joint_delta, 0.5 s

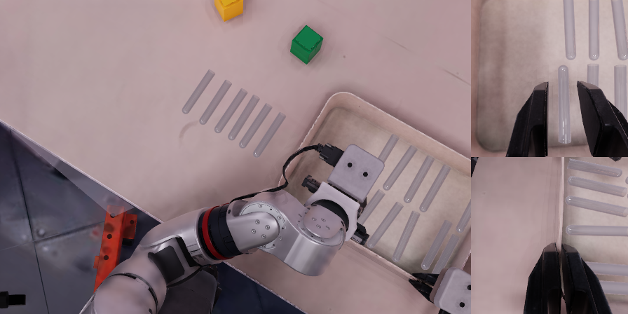R joints -25 -64 24 -2 25 0 70, 246 -128 43, 5 76 -65, 99 4 13, 4. L joints -40 10 -29 -14 -94 50 90, 308 1 44, 64 -11 -76, -6 -99 9, 23. Camera 70 41 922, 22 13 -97, 49 -87 0

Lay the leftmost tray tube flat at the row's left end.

R500500500500500500500496 L535499469509565484440501
